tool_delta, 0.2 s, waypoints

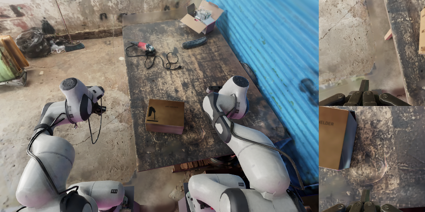R 311 860 523, -7 99 16, 99 6 8, 0. L -348 843 507, 3 98 20, 100 -3 -2, 0. Camera 1202, 1 83 55, 100 -1 0

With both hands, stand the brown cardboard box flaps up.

R524500520509489498501 L532514523495494502500
